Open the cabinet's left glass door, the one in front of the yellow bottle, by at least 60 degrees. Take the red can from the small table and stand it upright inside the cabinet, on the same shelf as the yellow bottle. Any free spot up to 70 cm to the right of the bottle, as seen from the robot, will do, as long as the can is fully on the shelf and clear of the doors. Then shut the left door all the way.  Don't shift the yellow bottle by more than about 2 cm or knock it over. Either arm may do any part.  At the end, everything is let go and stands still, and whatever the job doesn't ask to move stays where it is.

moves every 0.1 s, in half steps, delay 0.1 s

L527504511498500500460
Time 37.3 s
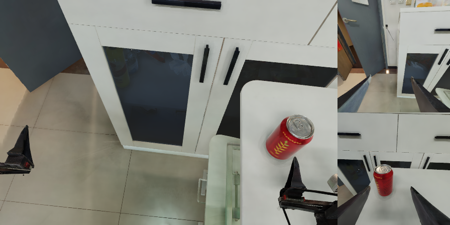C560 R572616290509513599600499491088 L422613307507510599600504493088

L554508523496500500460
L561500528500498498471
L553490531506492495489
L557486533505494493500
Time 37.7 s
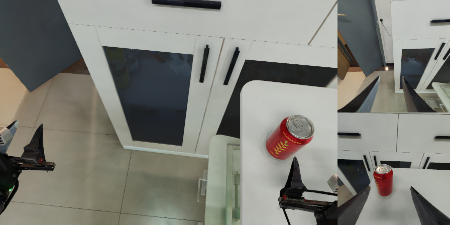C560 R572616290509513599600499491088 L433618310510517598599507489048

L560480535507494493500
L542480524507496493500
L542486524505496493500
L553494529501496494500
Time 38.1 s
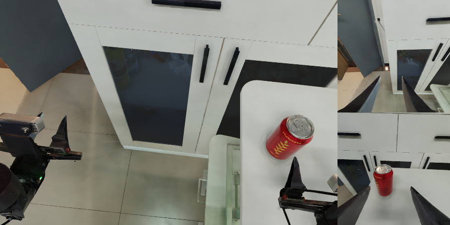C560 R572616290509513599600499491088 L444618315509517598599507490046

L565498532499498494500
L544494522501496494500
L544498522500496496500
L553502527
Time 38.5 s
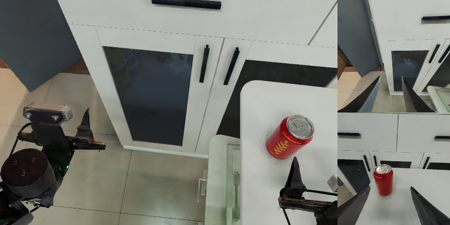C560 R572616290509513599600499491088 L454619320509519598599506490046

L565504530498500496500
L544500520
L544502520498498496500
L555508525
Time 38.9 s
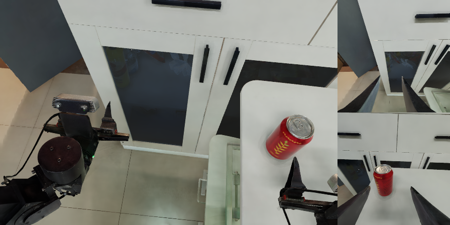C560 R572616290509513599600499491088 L465621325510520597599505489046

L567510530496498498500
L544506520
L542506520496498500500
L553508525496498500500
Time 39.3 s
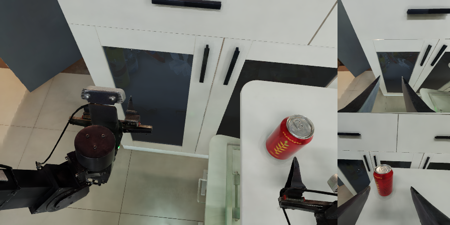C560 R572616290509513599600499491088 L477622330510522597599504489046

L565510528494500501500
L544508518
L544508518496496500500
L555510525496496498500
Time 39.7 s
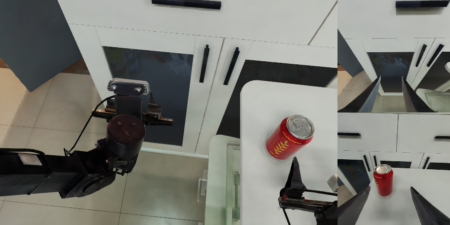C560 R572616290509513599600499491088 L488624335511525596599504488046

L565510528496498498500
L542508520
L542508520496498500500
L553508525496498500500
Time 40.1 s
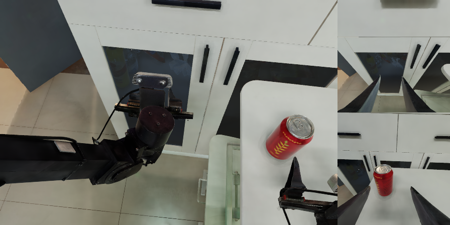C560 R572616290509513599600499491088 L499627340511528596599503488046

L565510528494500501500
L544508520
L542508522
L553510531498498500500
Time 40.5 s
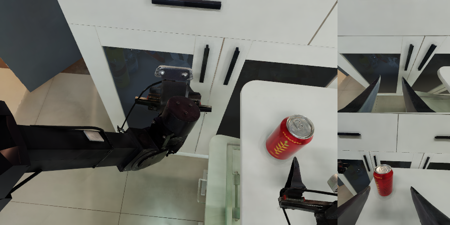C560 R572616290509513599600499491088 L509629345511530595599503488046

L557510533
L540508524496498500500
L530506521
L526504522
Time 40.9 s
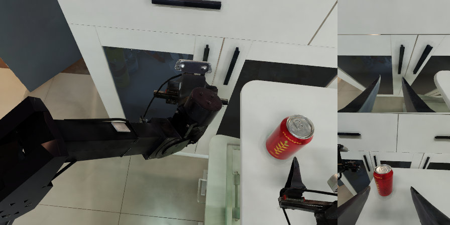C560 R572616290509514599600499491088 L519632350511532594599503488046

L524504520
L518504518
L513500515
L511500513
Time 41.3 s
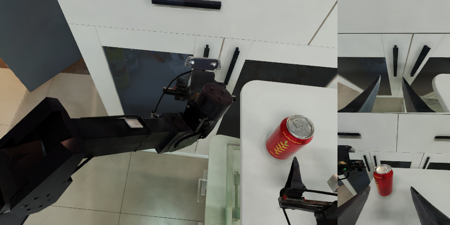C560 R572616290509514599600499491088 L524633354511532594599503488046

L511498511
L511498511
L509498511
L509498511
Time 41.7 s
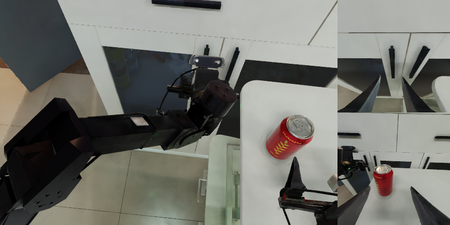C560 R572616290509514599600499491088 L526634356510532594599503488046

L505498508
L500496504
L498494502
L500492502
